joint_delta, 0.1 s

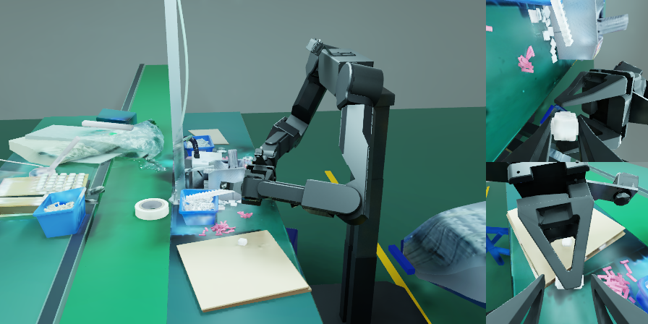R joints -16 26 61 -105 -27 6 24, 297 63 142, 36 84 -41, 92 -39 -1, 50. L joints 12 -33 -35 98 99 4 -68, 304 74 146, -16 -89 -43, -17 -40 90, 26. Camera 527 1781 877, -10 -93 -34, -99 11 0

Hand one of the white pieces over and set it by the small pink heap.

R499501500501498500499465 L500500500500500500500488
